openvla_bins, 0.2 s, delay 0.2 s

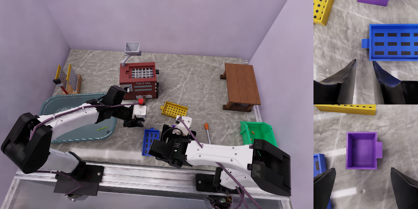R 91 147 803, 18 -40 90, 97 21 -10, 83. L -68 84 830, 82 32 47, -6 88 -48, 22. Camera 849, 1 -50 -87

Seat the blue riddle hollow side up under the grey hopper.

140 118 126 108 127 128 250 135 141 134 122 127 134 64
